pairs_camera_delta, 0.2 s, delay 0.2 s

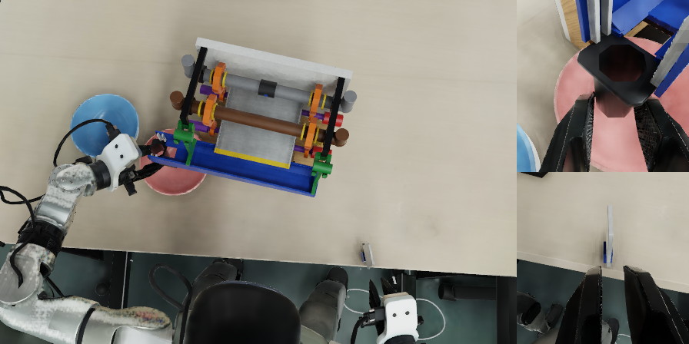R 209 200 855, -14 -70 70, 99 -15 4, 16. L -185 -28 897, 74 -30 60, 52 83 -22, 28. Camera 940, 0 -26 -97

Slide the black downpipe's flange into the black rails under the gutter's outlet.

R: position x=+0 y=+0 z=+0 rotation rx=+0.1 ry=+0.0 rz=+0.0 grip=+1 | L: position x=+8 y=+1 z=-1 rotation rx=+0.0 ry=-0.1 rz=-0.4 grip=-13
